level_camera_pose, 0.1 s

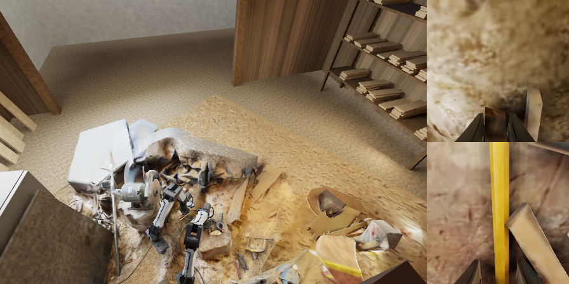R -65 1648 683, 1 100 0, 94 -1 -34, 26. L -256 1831 886, -1 100 -1, 64 0 -77, 19. Camera 1662, 0 72 70, 100 0 0
R484912421501600500594499466026 L436958472499600499564500423019

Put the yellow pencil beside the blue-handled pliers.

R484913420501600500594499466017 L436958472500600500564500423028
